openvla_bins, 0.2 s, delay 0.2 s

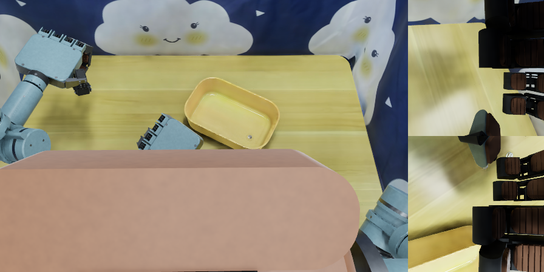R -102 43 852, 14 20 97, 48 84 -24, 7, tips -70 -82 99, -69 -100 105, -45 -104 99, -14 -82 62, 5 -92 52. L -301 -146 825, -17 42 89, -10 -91 41, 21, tips -72 82 101, -70 109 105, -48 122 106, -12 82 60, 8 91 52. Camera 846, 1 -44 -90

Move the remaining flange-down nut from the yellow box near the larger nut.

127 130 131 130 127 125 12 128 128 128 128 128 128 128 128 128 128 128 128 128 128 128 128 128 128 128 128 128 37 128 128 128 128 128 128 128 128 128 128 128 128 128 128 128
